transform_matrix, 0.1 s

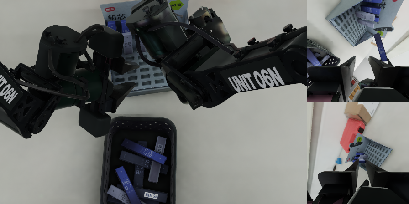R 385 -49 203, 74 9 -67, -55 -49 -68, 17. L 337 12 154, 44 -70 -56, 64 -19 74, 31. Camera -13 -13 838, 40 -2 -92, -2 -100 1
right matrix: 0.385 -0.553 0.739 0.385 -0.869 -0.488 0.088 -0.049 0.312 -0.675 -0.668 0.203; gripper: 0.017
left matrix: 0.626 0.640 0.445 0.337 0.691 -0.191 -0.698 0.012 -0.362 0.744 -0.562 0.154; gripper: 0.031

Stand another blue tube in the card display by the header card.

right matrix: 0.520 -0.499 0.693 0.407 -0.768 -0.629 0.124 -0.054 0.374 -0.596 -0.710 0.206; gripper: 0.000
left matrix: 0.608 0.685 0.401 0.320 0.712 -0.247 -0.658 0.010 -0.351 0.685 -0.638 0.147; gripper: 0.033
